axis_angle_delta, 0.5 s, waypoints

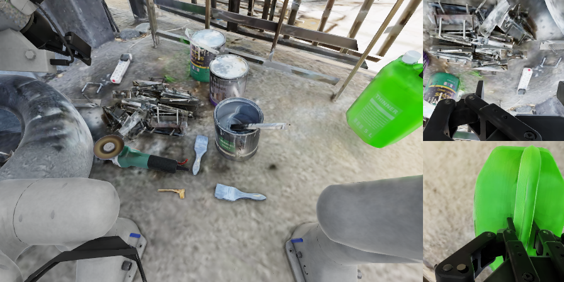R 409 -592 328, 2 1 -100, -38 92 0, 21. L 349 369 392, 47 3 -88, 1 100 4, 88. Camera -97 4 701, 57 2 -82, 3 -100 -1

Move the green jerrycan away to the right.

right position: 1.2 -13.5 3.0; rotation: -0.01 -0.97 0.24 4.3; gripper: 0.1
